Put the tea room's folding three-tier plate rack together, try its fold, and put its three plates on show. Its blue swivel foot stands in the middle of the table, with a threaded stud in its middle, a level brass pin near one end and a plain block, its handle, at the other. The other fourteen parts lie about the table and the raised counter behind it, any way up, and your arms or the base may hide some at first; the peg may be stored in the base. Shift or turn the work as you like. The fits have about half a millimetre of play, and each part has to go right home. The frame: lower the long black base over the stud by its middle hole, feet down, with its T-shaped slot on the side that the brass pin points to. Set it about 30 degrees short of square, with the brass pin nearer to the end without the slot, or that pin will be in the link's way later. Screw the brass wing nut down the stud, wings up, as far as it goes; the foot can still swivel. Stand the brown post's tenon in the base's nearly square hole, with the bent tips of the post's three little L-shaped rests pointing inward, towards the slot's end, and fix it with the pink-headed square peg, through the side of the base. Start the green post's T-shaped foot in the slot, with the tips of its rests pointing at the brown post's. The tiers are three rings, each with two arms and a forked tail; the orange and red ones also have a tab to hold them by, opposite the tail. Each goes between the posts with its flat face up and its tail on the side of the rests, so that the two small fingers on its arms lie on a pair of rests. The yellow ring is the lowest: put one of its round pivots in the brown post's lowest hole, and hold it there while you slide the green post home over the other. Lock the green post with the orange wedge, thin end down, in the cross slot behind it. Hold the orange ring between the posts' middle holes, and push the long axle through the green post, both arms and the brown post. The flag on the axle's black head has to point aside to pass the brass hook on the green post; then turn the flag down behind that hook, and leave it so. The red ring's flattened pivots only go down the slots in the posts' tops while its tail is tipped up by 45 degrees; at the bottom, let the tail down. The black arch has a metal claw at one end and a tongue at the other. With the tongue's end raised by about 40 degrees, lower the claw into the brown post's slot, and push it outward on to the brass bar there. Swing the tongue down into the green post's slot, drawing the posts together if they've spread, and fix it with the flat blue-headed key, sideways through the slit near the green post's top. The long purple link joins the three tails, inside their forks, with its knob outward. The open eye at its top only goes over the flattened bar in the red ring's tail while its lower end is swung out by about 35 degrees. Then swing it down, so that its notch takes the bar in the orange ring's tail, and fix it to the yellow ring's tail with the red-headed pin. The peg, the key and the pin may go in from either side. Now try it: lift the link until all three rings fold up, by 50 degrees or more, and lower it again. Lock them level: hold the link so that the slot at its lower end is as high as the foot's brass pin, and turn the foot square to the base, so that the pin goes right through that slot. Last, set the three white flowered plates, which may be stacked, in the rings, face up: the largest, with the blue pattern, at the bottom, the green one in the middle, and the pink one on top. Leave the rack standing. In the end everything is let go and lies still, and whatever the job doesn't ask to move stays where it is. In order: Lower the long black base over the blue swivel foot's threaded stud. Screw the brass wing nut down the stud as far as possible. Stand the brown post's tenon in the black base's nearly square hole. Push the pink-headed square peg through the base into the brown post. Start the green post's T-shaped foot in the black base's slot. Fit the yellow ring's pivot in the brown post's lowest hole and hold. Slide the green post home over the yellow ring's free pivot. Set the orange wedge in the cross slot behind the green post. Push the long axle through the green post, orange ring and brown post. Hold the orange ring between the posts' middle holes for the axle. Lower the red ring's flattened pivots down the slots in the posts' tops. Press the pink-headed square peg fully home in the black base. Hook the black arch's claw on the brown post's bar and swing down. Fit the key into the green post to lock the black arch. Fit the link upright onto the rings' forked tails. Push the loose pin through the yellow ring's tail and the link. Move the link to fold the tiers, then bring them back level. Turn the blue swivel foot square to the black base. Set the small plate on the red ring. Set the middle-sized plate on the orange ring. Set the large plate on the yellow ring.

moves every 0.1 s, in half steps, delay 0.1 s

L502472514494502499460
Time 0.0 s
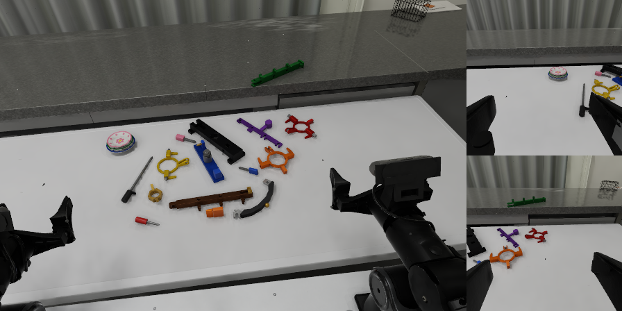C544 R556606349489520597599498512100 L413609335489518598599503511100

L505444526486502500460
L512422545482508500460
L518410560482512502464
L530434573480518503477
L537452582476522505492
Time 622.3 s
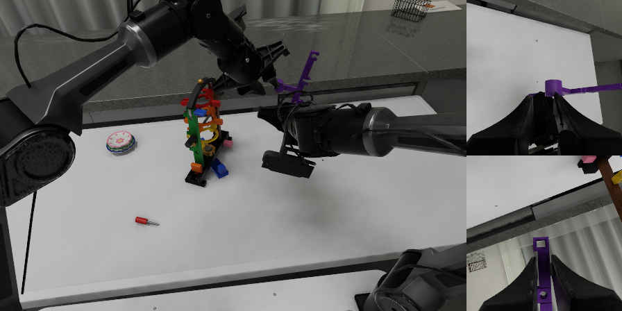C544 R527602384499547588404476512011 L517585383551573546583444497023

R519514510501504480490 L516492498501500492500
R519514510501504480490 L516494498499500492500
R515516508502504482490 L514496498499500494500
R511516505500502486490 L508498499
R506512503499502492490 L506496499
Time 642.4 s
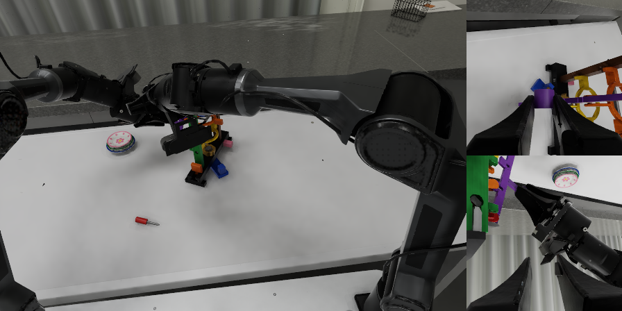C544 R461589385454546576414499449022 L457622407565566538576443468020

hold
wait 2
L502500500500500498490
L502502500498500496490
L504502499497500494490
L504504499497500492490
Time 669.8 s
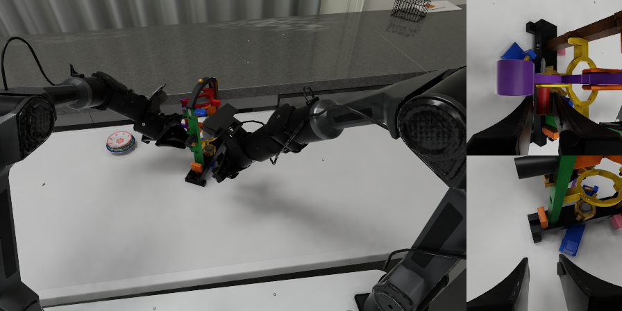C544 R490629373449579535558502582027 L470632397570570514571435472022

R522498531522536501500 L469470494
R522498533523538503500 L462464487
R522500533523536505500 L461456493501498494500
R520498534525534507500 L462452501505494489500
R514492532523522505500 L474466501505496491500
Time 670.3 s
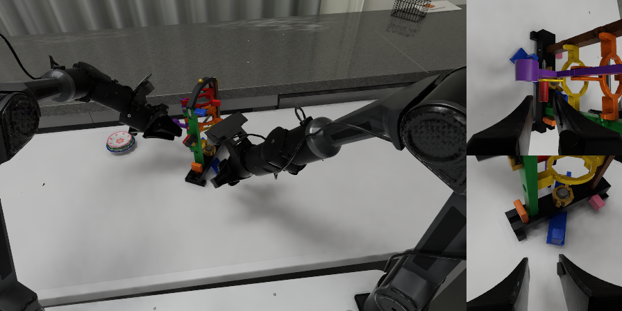C544 R494632373457576549575499567027 L463624398570569518571435473022

R508492531525518507500 L482472504505494489500
R506490531525516509500 L487478506504494487500
R502488530525514507500 L493484505503496490500
R498482531525510509500 L491488507505496489500
R494480531527508509500 L493490507505494489500
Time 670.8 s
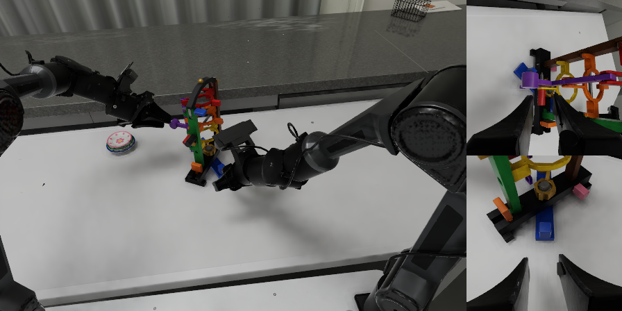C544 R496635374462573557583501555027 L458617401573563527569432473022

R494478531527508509500 L493490507505494489500
R492476531527504507500 L495492507505494491500
R488476532525502507500 L495502507503496494500
R484478534525502509500 L495512507503496494500
R482480535525500509500 L493518507503496494500
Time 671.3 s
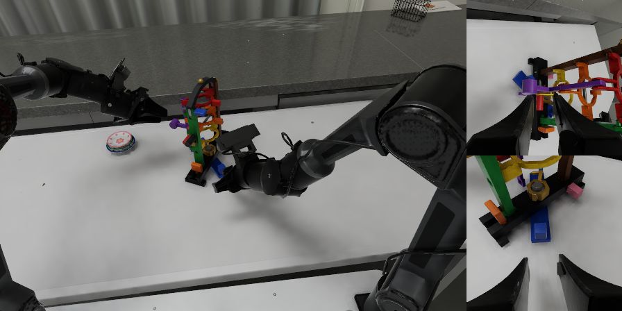C544 R496637375462570561587503550027 L456615403575558532566430473022

R480478535525500509500 L493522507501496494500
R482472531525498507500 L497518504
R484468528525496505500 L500516502
R483464526525496505500 L502516500
R485464526525496505500 L504516498
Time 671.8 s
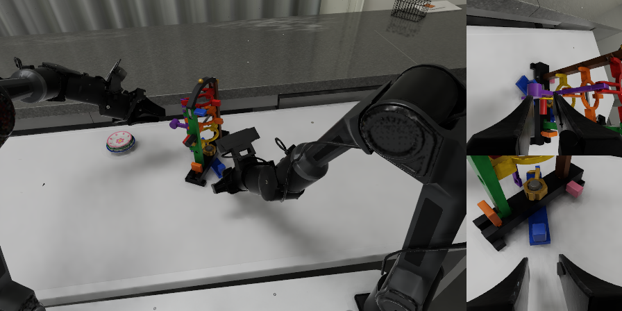C544 R496639377463568563587503549027 L455615404575556535566430473022

R485462526525496505500 L504516498
R485462524523496505500 L504516498
R487466522521496503500 L502514498
R490472519517498504500 L502508498
R494478515513500504500 L502504498
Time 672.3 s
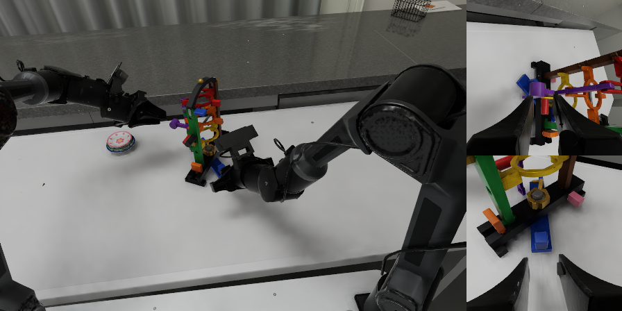C544 R495637378461565566586501551027 L455617404575556534565429474022

R495484511508502503500
R499490506
R499496504
R501498504
R501498504
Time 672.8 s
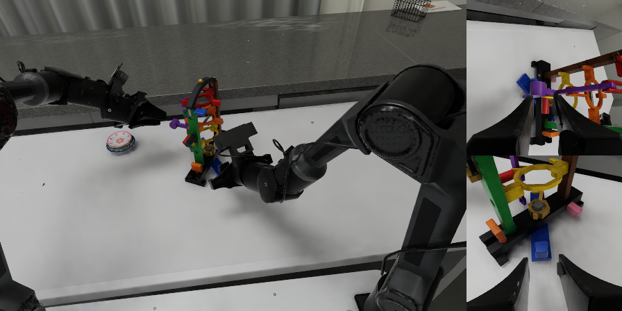C544 R494635379460561568586500550027 L456617404575556534565429474022

hold
hold
hold
hold
L505510505500500500513
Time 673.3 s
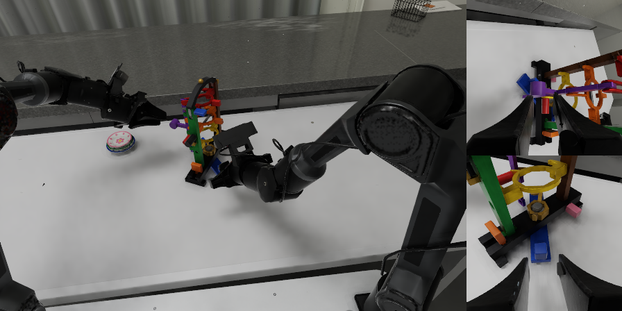C544 R494635380460561569587500550027 L456617404575556534565429474022

L509522509500502500513
L516528512500502500506
L522524513
L526514515
L524506513
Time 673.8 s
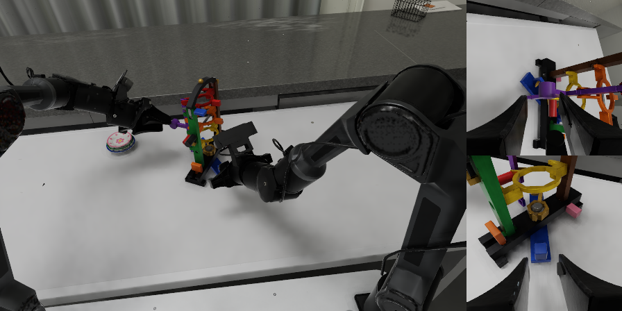C544 R494635380460561569587500550027 L458623405576556533565428475034

L520504512
L518502512
L516502512
L517502510
L515500508
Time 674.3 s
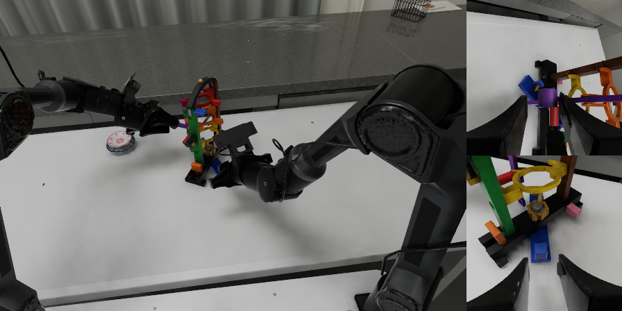C544 R494635380460561569587500550027 L461625406576556533565428475034

L511496507
L507494505
L505492505
L505492505
L502494504
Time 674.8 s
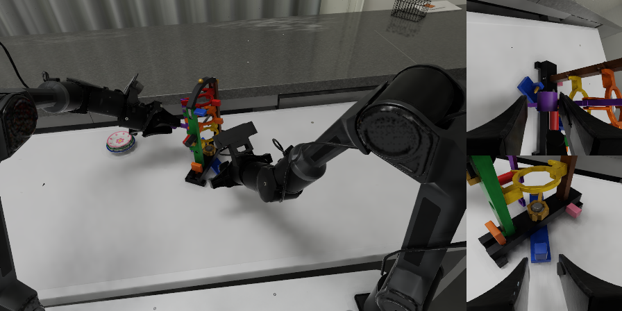C544 R494635380460561569587500550027 L462625407576556533565428474034

L502496502
hold
hold
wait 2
L500500500500500500465
L500500500500500500465
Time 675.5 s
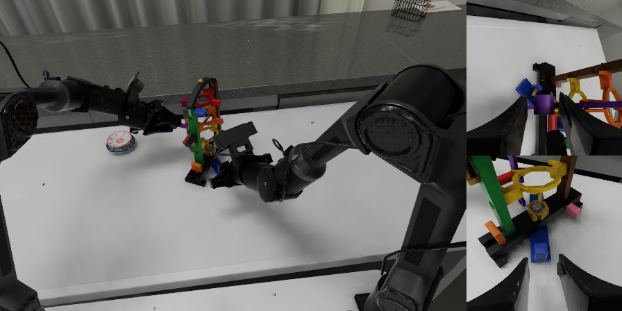C544 R494635380460561569587500550027 L462625407576556534565428474028

L500502500500500500478
L498504498500500502479
L498504498500500502479
L500504498
hold
L500504498
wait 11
L496494499500500498490
L494484497
L494478497
L496472497
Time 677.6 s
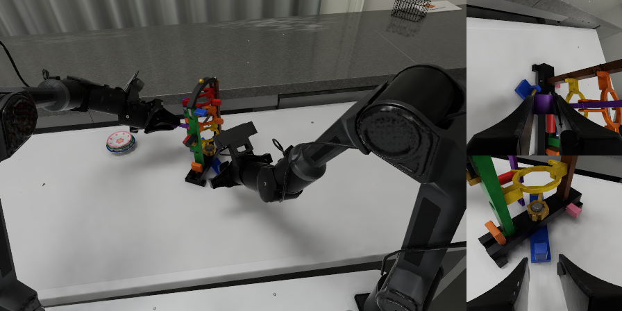C544 R494635380460561569587500550027 L462624407576556534565429473021

L499466496
L503462496
L505456495
L506454497
L508450497
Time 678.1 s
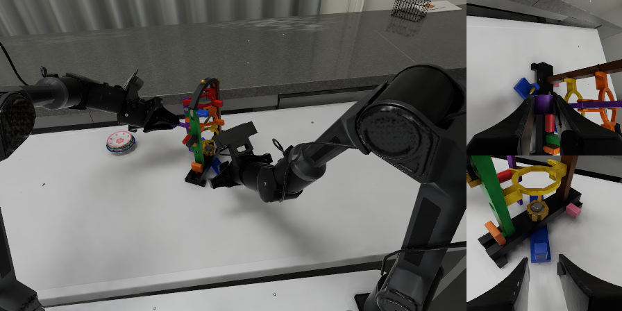C544 R494635380460561569587500550027 L462623407575557534566429475020

L511448494501502494490
L513448494501502494490
L517448494503502494490
L521448493503502494490
L523448491501502494490
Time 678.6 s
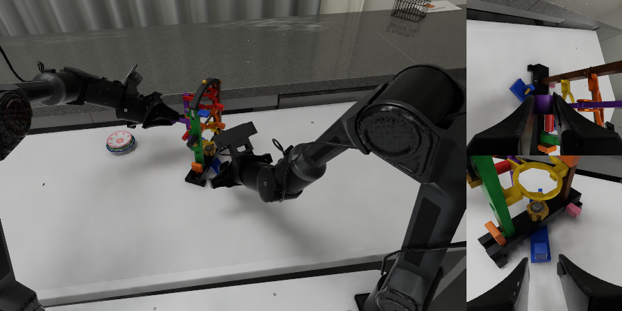C544 R494635380460561569587500550027 L463619406574557535566429475020

L527452490501502494490
L527454490501502494490
L525460493501504494490
L521466493499502494490
L519470493499502494490
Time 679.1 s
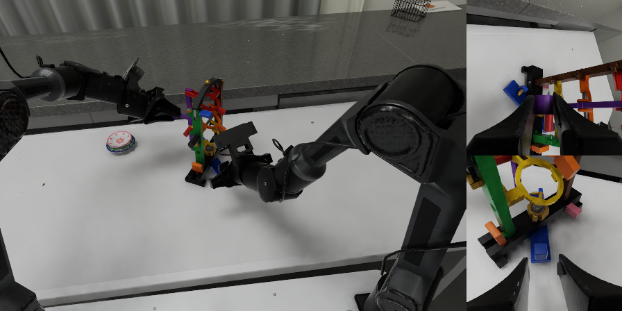C544 R494635380460561569587500550027 L464616406574557535567430475020

L518470496499502494490
L518470496501504494490
L518472496501504492490
L515474494499504494490
L511480494499502494490
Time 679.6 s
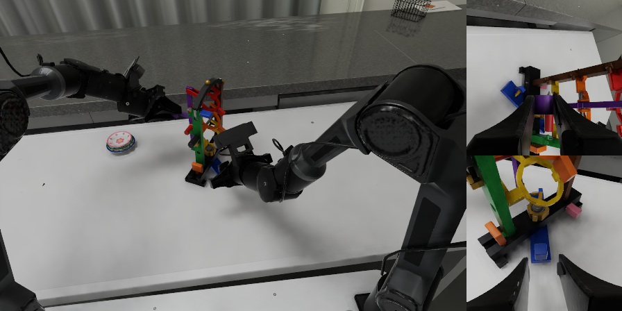C544 R494635380460561569587500550027 L465614406574557535566430474020

L508488497
L504496499
hold
L496504502
L496506502
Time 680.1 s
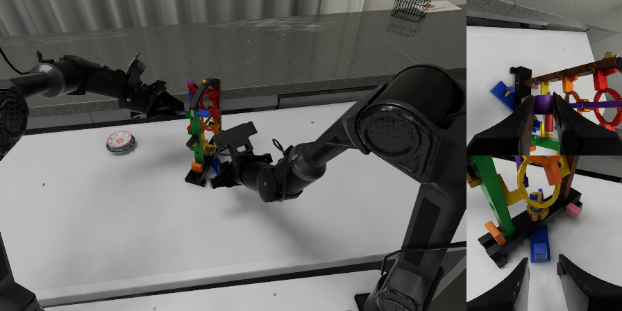C544 R494635380460561569587500550027 L467612405576555534564428474020

L496504502
L496504502
L496504502
L496504502
L496504502
L496504502
L492506501498500498490
L488506502497500494490
L484510502497500494490
L486512502
L486512502
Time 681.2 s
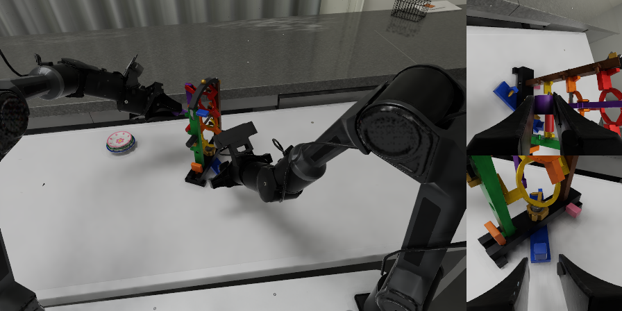C544 R494635380460561569587500550027 L465614406577554534563427474020

L488512502
L490512501
L490512499
L490512499
L492512499
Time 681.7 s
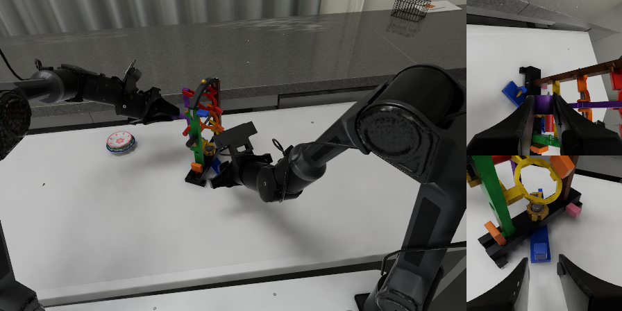C544 R494635380460561569587500550027 L463617407577554534563427474020

L494512499
L494512499
L496506497
L498506496
L496508497
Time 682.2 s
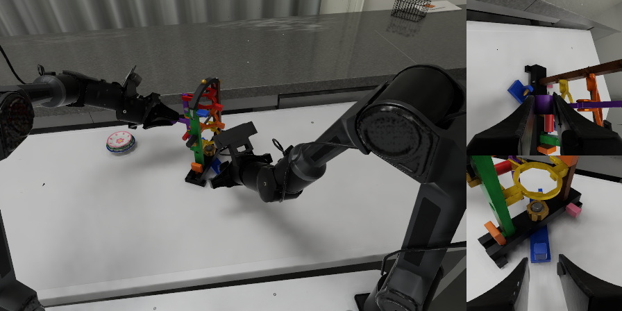C544 R494635380460561569587500550027 L463620407577554533563427473020

L498506496
L498508498
L498508498
L498506498
hold
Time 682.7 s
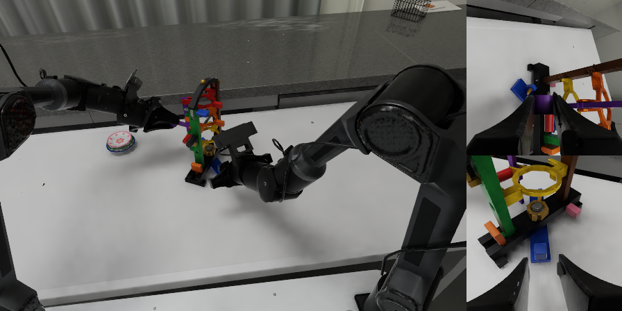C544 R494635380460561569587500550027 L462623407578554533562426473020

L498498498
L498496498
L496496499
L498496498
L498494498
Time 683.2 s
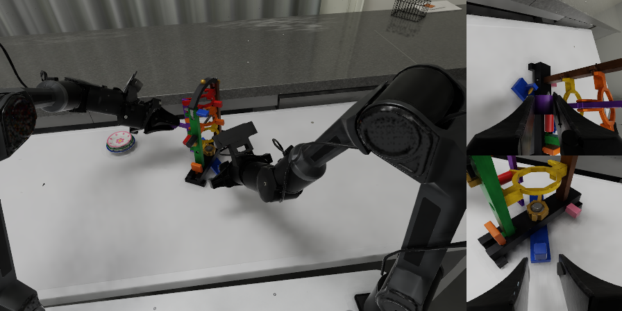C544 R494635380460561569587500550027 L462624407578553533562426474020

L500494498
L500494498
L500494500
L500496500
hold
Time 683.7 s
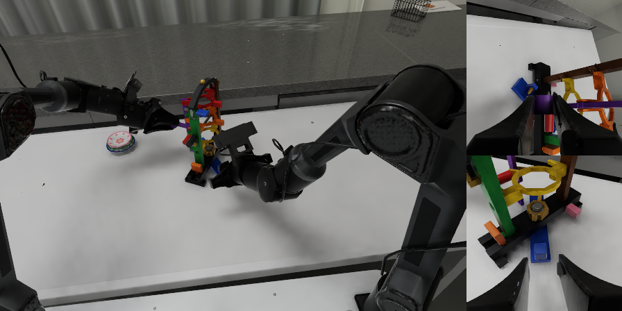C544 R494635380460561569587500550027 L462623407578553533562426474020

hold
R495510509
R490518517
R490514517
R490512519
R492510519
R492508519
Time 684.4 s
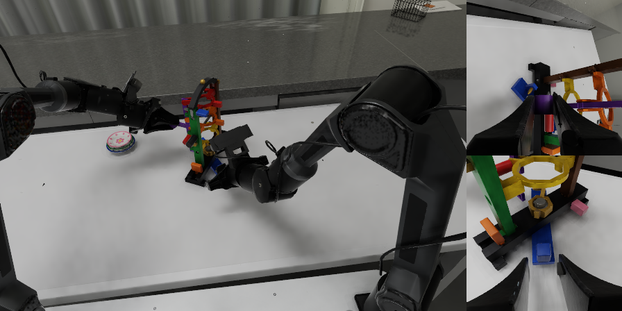C544 R492639382460562568586499551027 L462623407578553533562426475020

R492506519
R496500517
R496500515
R496500515
R494502517
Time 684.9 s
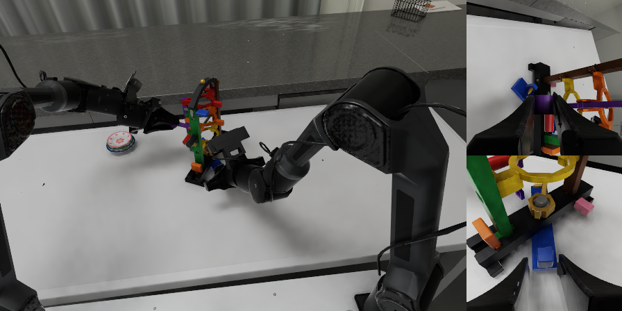C544 R491642384461562567586499551027 L462623407578553533562426475020

R496498515
R498494512
R499490508
R501490508
R501490508
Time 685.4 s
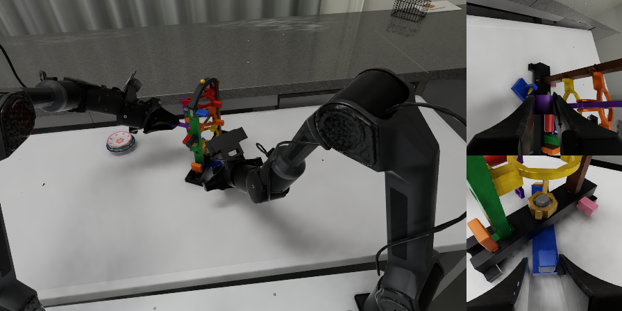C544 R490643385461562568586499551027 L462623407578553533562426474020

R501490508
R501490506
R501492504
R500494502
R500496502
R500496500
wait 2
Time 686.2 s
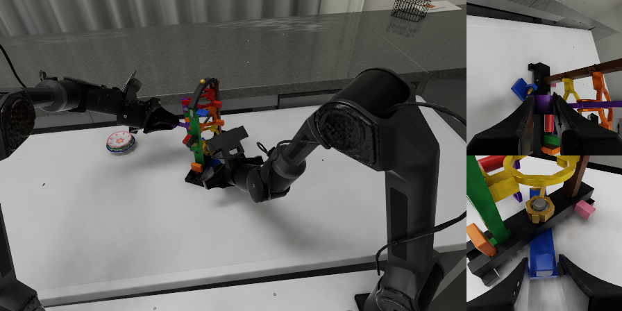C544 R490643386460562568586499550027 L462623407578553533562426474020

hold
R500498500500498500474
R500498500500498500474
R500498500500498500485
R500498500500500500485
R500498500500500500485
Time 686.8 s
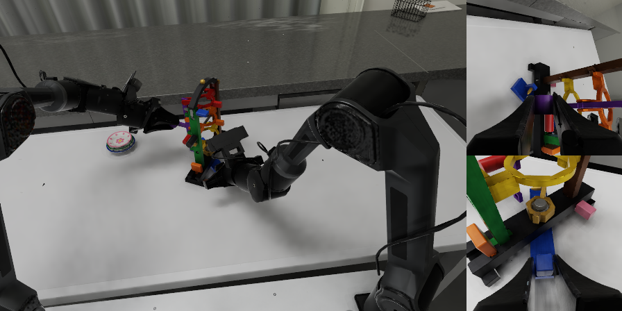C544 R490643386460562568586500551016 L462623407578553533562426474020

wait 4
R504500503500488500490
R509500507500478500490
R509500505500482500490
R509500505500480500490
R509500507500476500490
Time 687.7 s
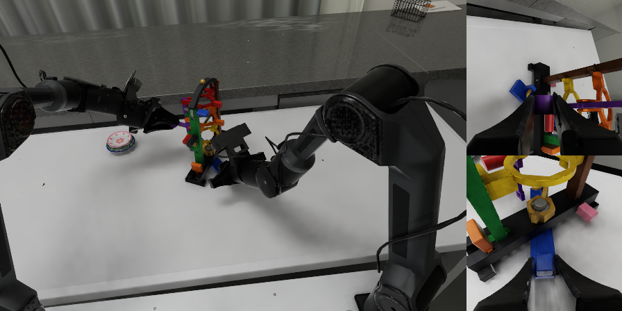C544 R491643387454562564581500559016 L462623407578553533562426474020

R509500505500480502490
R509500505500478502490
R507500507500476502490
R505500507500482502490
R501500504500490502490
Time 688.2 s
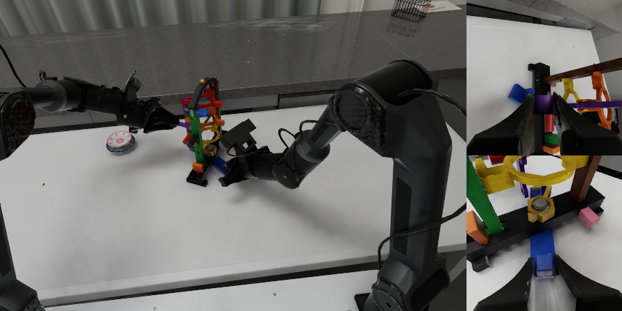C544 R494643388444562554569500572016 L462623407578553533562425475020

R496500502
R494498503
R495498505
R494500503
R494498503
R494498503
R496498502
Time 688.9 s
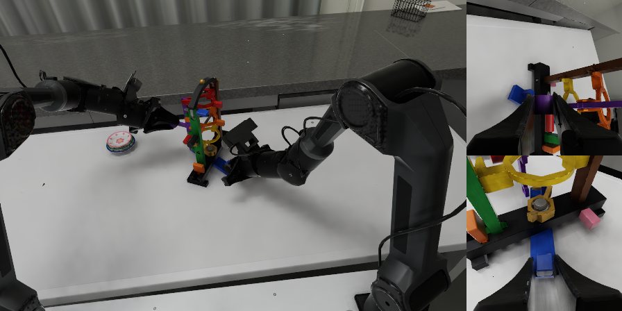C544 R494643388443562553568500573016 L462623407578553533562425475020

R496498502
R496498502
R496498502
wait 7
R504500503500490500490
R507500507500480500490
R511500509500472500490
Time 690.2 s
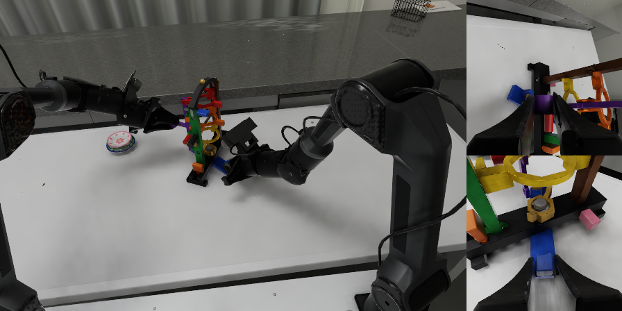C544 R494643389441562552566500575016 L462623407578553533562425475020

R511500509500470498490
R511500509500470498490
R511500509500472498490
R509500505500482500490
R507500505500482500490
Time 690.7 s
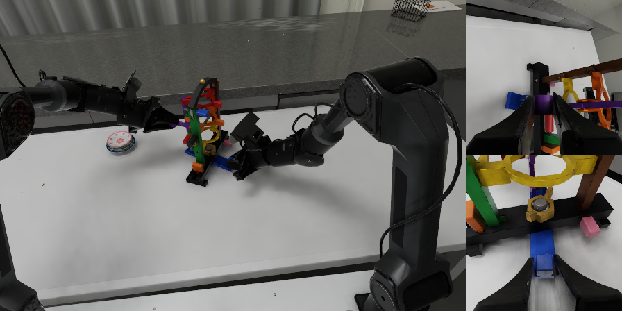C544 R495643391432562539549500587016 L462623407578553533562426475020

R509500509500478498490
R509500511500474498490
R509500511500472498490
R507500507498484498490
R506500501498494500490
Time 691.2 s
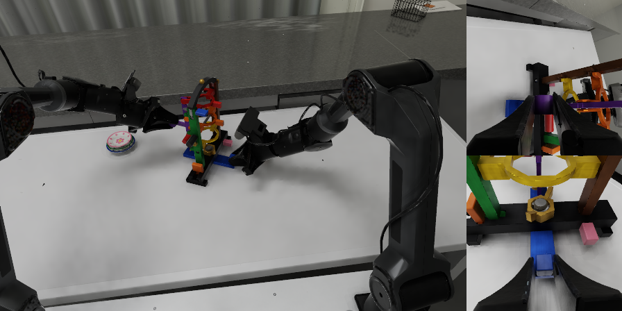C544 R496643394425562526533500595016 L462623407578553533562425475020

R506500499
R506500499
R504500498
hold
hold
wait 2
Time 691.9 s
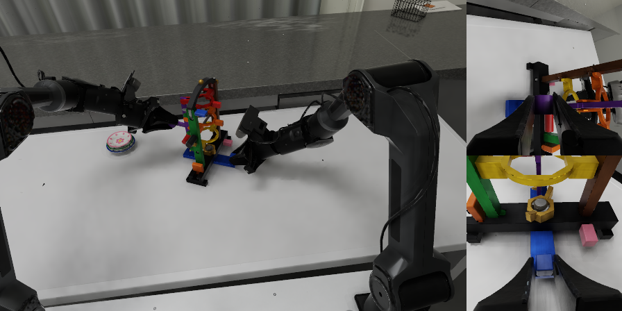C544 R496643394425561524530500595016 L462623407578553533562425475020

hold
hold
hold
hold
hold
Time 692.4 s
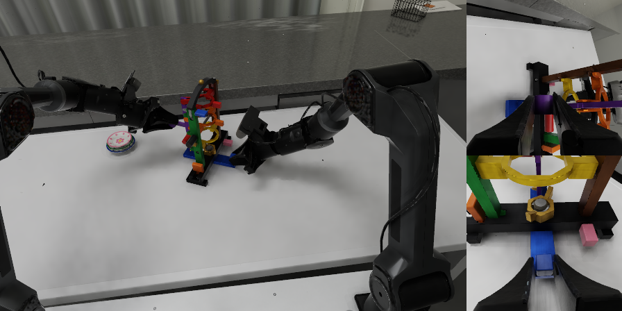C544 R496643394425561524531500595016 L462623407578553533562425475020

hold
R502500500500500498514 L498500500500498500514
R500500500500500498512 L498500500500498500513
R500500500500500498509 L498500500500498500510
R502508504
R504510503 L501498496
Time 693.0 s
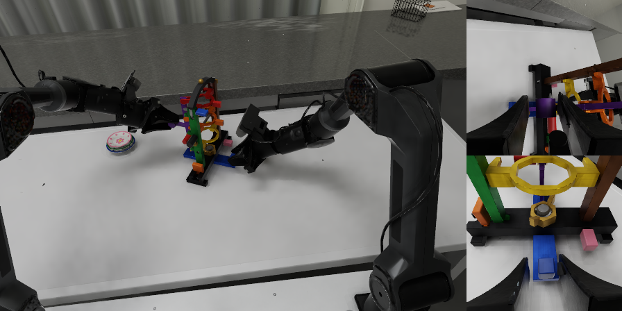C544 R496641394424560524530500595027 L461623407577554534563427474032

R504510503 L501498496
R505510505 L501498496
R503508506 L502496498
R512496500 L502496498
R524486497 L502496500
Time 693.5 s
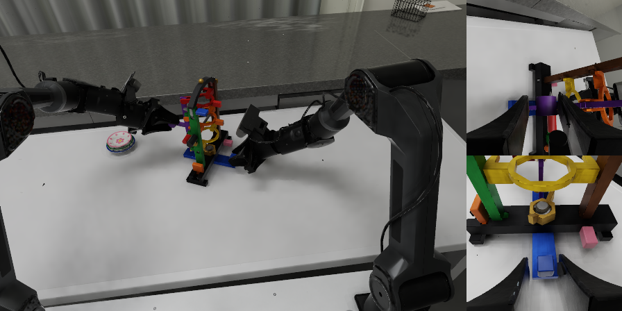C544 R496642394425561524531500595027 L462624407577553534562426475032

R535476493 L500496500
R543468488
R518460465506496501500
R491456443510490501500
R476462441510490501500
